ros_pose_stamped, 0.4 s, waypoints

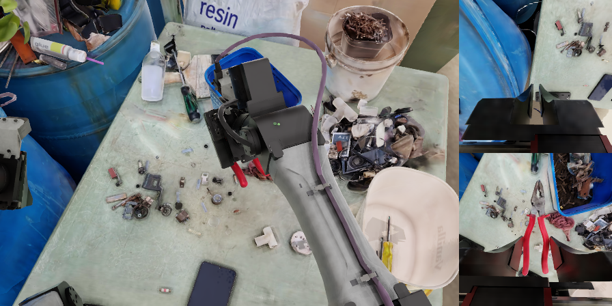R 322 -68 219, 50 32 -80, 51 -86 -2, 60. L 190 327 181, 42 0 -91, 0 -100 0, 13. Camera -25 -88 815, 49 5 -87, 11 -99 0
right_pose: {position: {x: 0.3217, y: -0.0677, z: 0.2191}, orientation: {x: -0.917, y: -0.247, z: -0.299, w: 0.092}}
right_gripper: {position: 0.0597}
left_pose: {position: {x: 0.1897, y: 0.3272, z: 0.1807}, orientation: {x: 0.977, y: 0.002, z: 0.213, w: 0.001}}
left_gripper: {position: 0.0130}

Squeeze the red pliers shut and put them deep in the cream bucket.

right_pose: {position: {x: 0.2901, y: -0.1328, z: 0.2523}, orientation: {x: -0.937, y: -0.173, z: -0.299, w: 0.060}}
right_gripper: {position: 0.0191}
left_pose: {position: {x: 0.1898, y: 0.3273, z: 0.1806}, orientation: {x: 0.977, y: 0.002, z: 0.213, w: 0.001}}
left_gripper: {position: 0.0129}
